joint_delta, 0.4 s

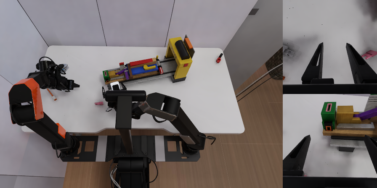R joints 70 126 -62 -44 -48 19, 288 101 87, 90 35 -27, 34 -94 -8, 97. L joints 11 92 -53 28 -28 16, 296 309 72, 38 -39 -84, -24 -92 32, 41. Camera -178 -37 896, 46 -2 -89, -1 -100 2

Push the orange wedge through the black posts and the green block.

R500500500500500500501 L539510466570578402499
